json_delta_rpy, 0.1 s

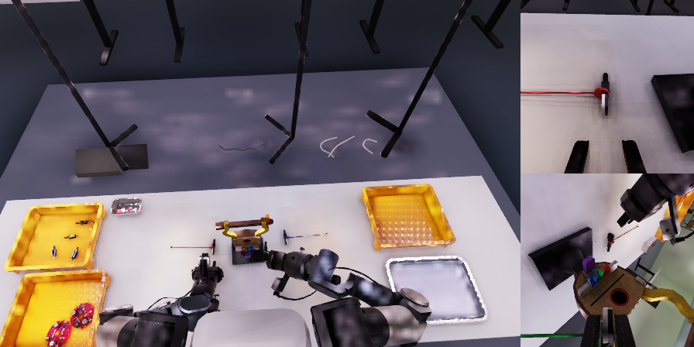R 300 -60 189, 42 69 -59, -9 68 73, 8. L 340 174 46, 86 -8 -50, -7 -100 3, 23. Camera -98 -22 1317, 57 -2 -82, -5 -100 -1

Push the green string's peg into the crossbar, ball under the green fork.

{"right": {"position": {"x": -1.9, "y": 13.6, "z": 21.4}, "rotation": {"roll": 6.0, "pitch": 0.7, "yaw": 1.4}, "grip": 0.00}, "left": {"position": {"x": -0.5, "y": 0.0, "z": 0.3}, "grip": 0.49}}
